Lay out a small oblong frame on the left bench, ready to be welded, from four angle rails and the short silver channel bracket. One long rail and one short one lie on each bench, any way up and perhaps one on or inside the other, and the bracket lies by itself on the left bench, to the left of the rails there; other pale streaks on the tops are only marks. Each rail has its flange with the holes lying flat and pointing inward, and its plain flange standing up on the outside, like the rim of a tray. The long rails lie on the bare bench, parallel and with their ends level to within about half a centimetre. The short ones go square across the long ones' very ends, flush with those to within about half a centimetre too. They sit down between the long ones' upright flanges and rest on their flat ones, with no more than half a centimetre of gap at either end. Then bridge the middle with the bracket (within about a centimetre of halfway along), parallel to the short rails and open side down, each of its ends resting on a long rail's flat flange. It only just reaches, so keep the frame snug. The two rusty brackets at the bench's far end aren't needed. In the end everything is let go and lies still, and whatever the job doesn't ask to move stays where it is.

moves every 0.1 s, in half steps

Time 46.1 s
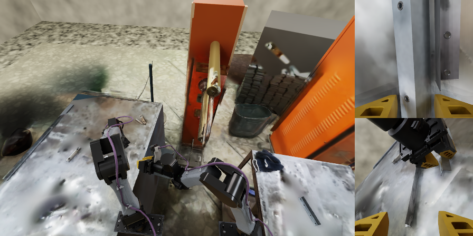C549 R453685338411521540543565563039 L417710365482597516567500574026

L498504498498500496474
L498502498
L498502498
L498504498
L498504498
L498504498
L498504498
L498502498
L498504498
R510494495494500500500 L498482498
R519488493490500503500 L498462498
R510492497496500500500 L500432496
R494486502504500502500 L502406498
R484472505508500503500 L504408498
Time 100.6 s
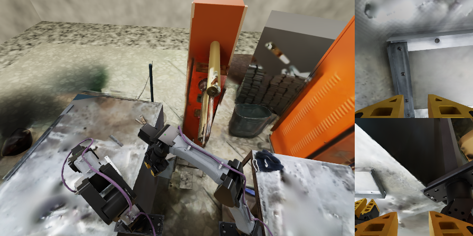C549 R471667317467594487564512424023 L410697316494600499437497578015

L505498568494552504500
L499508570492554505500
L494506575495556508511
L488502581499556510511
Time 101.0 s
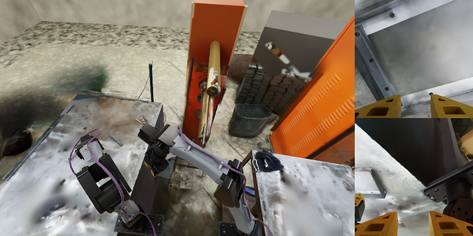C549 R471667317467594487564512424023 L411697327493600497460500592023

L484500583501556512511
L482502588503558514505
L481502592503558514500
L481504594503558514500
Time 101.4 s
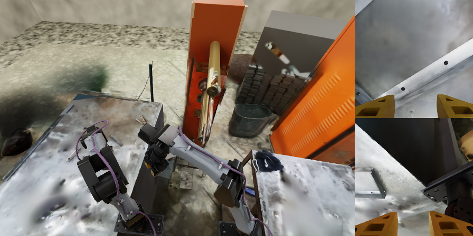C549 R471667317467594487564512424023 L410697339489599500486499599030

L481502596503558514500
L481504596505560514500
L483502596505560514500
L483504596505560514500
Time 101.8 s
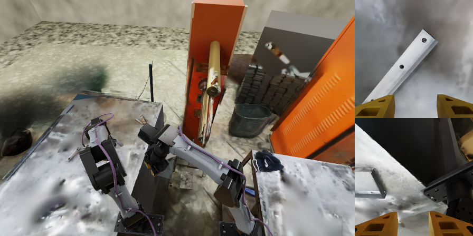C549 R471667317467594487564512424023 L408697352485599504514498599030

L483504598503560514500
L485504599503560514500
L487504595503558514500
L490506583503552512500
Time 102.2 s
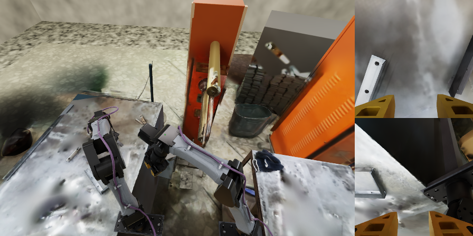C549 R471667317467594487564512424023 L406697364483598509540499591030

L491506571505544512500
L492506551505532508500
L493506547505526508500
L493506547505524508500
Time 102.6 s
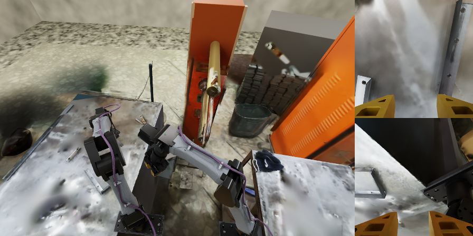C549 R471667317467594487564512424023 L405697370482598511554500584030

L496508548504522506500
L499510544504522506500
L499508542504520506500
L501508540504518504500
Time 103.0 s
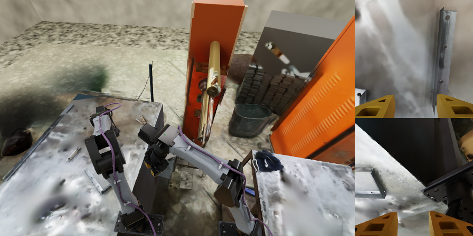C549 R471667317467594487564512424023 L405697373481597513560501580030

L499506544504518504500
L501508538504516504500
L504510530504512502500
L506512522502508502500
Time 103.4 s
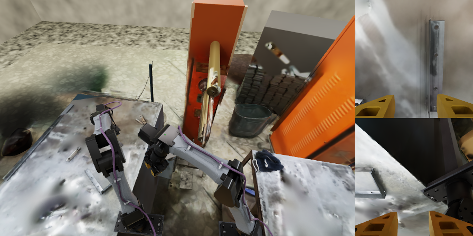C549 R471667317467594487564512424023 L404697376481597514564501577030

L505512520504506502500
L505512520504506500500
L505510520504506500500
L503510520
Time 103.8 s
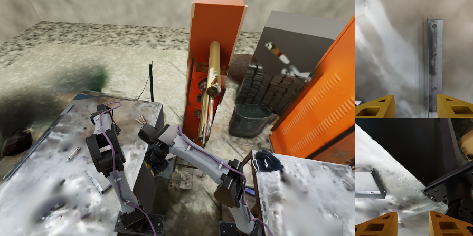C549 R471667317467594487564512424023 L404698377481597514566502575030

L501506518
L499500514
L499494510
L501494508
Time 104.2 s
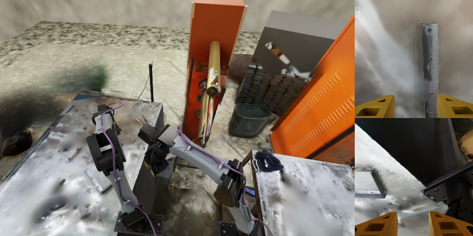C549 R471667317467594487564512424023 L404699378480597516567501575030

L502496504
hold
hold
hold
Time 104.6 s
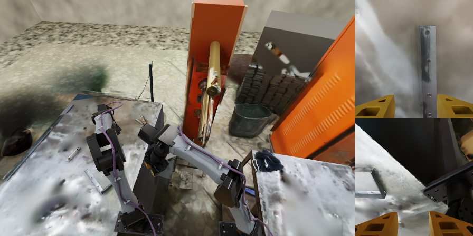C549 R471667317467594487564512424023 L404698379481597516567501575030

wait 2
L498512506502496498500
L497524514504494496500
L495526514504494496500
L495534514504492496500
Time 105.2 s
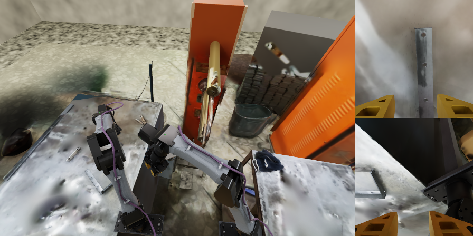C549 R471667317467594487564512424023 L404701380482597517567499575030

L493530515504492496500
L493526513504492496500
L495528508502492496500
L492526505500492498500
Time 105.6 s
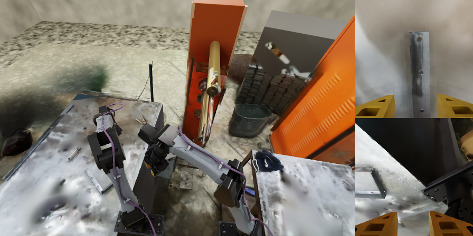C549 R471667317467594487564512424023 L404704382483597518566497575030

L492522503500494498500
L492522501500494498500
L492522501500494498500
L494520498
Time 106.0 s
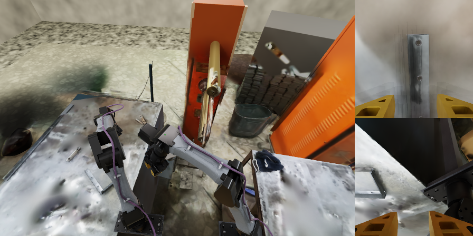C549 R471667317467594487564512424023 L404706383483597518565497576030

L494520496498494498500
L496518494498494498500
L496516494498494498500
L496514494498494498500
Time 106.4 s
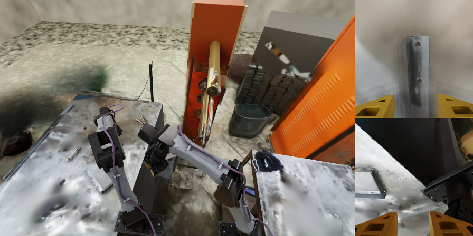C549 R471667317467594487564512424023 L404707383483597518565497576030

L494514494498494498500
L493514492498494498500
L496512494
L498506496500498500469
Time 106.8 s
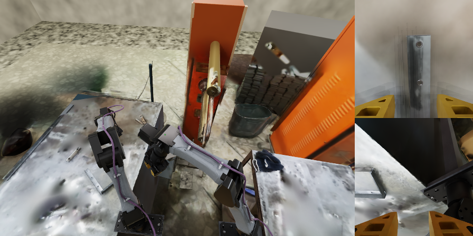C549 R471667317467594487564512424023 L404708383484597517564497577021

L498504496500498500469
L500504496500500500488
L500504494
L500504494
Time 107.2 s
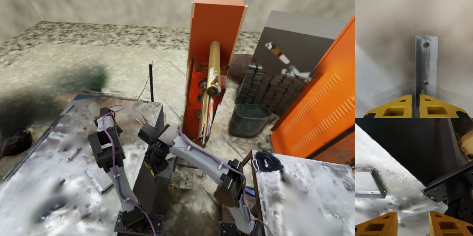C549 R471667317467594487564512424023 L404708383484597518564496577002

L502504494
L502504494
L502504494
L502504494
L502504494
L502502494
L502504494
L502504494
L502504494
L503478490
L505452486
L511424465498506500499
L518396447498512500499
L509396439500528502499
L498410444502542504499
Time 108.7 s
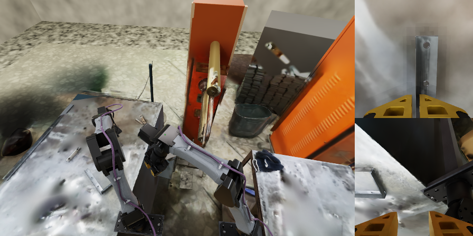C549 R471667317467594487564512424023 L405700377485597518568497573002

L488440451502554504499
L487464455500560502499
L491472461500564502499
L492462469504568502499
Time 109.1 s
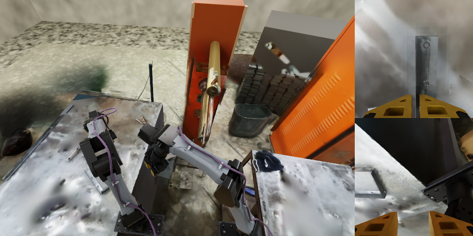C549 R471667317467594487564512424023 L402701369491598518583498556002

L490452473508568503499
L490448475510570505499
L492452471508570505499
L494456468508570503499
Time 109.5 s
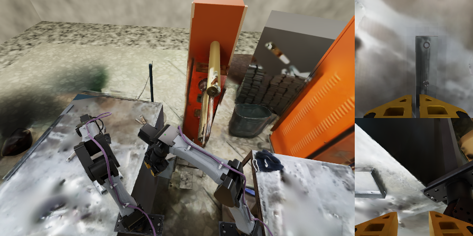C549 R471667317467594487564512424023 L398700365496598521596497530002

L496458468506570504499
L497458466506570502499
L499460464506570502499
L501458464506570500499
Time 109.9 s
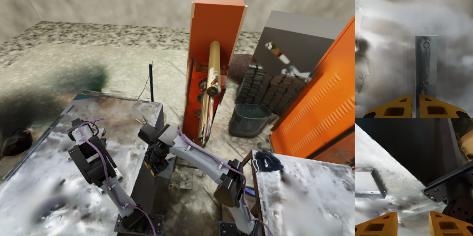C549 R471667317467594487564512424023 L394700360502597522600498501002

L499458466506570500499
L499458466506570500499
L496458470506568500499
L496462470506568500499
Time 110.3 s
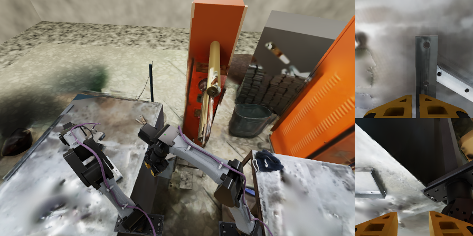C549 R471667317467594487564512424023 L391698354507597522596499472002

L498468470504568498499
L499478466502570496499
L503486466500568494499
L505490464499566492499
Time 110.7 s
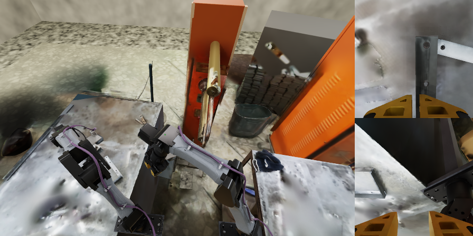C549 R471667317467594487564512424023 L387696350511597520584502446002

L512498473499550492499
L515502483501536492499
L519504491501524492499
L521508492499518490499
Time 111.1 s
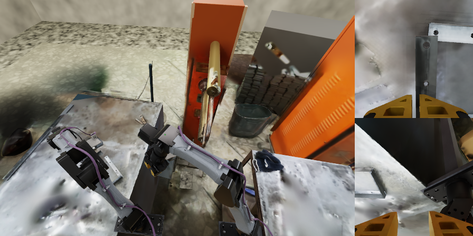C549 R471667317467594487564512424023 L386698348513597518574503433002

L519514493499512490499
L519518493499510488499
L518518493499510490499
L514514495501508492499
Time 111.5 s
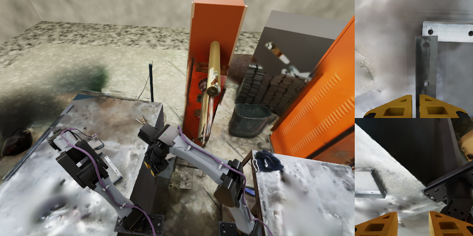C549 R471667317467594487564512424023 L387701347515597517572501431002

L514506497501506492499
L514502497501506492499
L512498499501504492499
L512498499501504492499
